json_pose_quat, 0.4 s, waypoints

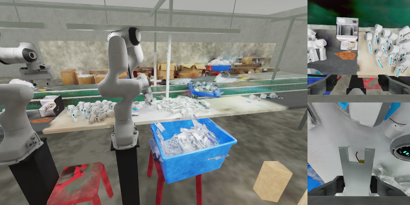R 353 -550 78, -17 -30 -94, 93 -36 -5, 42. L 336 298 314, 1 -2 -100, 3 -100 2, 78. Camera -804 -339 559, 91 -19 -37, -20 -98 0
{"right": {"position": [0.353, -0.550, 0.078], "rotation": [0.075, 0.810, 0.560, -0.156], "gripper": 0.042}, "left": {"position": [0.336, 0.298, 0.314], "rotation": [0.012, 1.000, 0.014, 0.007], "gripper": 0.078}}

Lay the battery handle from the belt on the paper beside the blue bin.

{"right": {"position": [0.316, -0.536, 0.049], "rotation": [0.077, 0.835, 0.519, -0.168], "gripper": 0.034}}
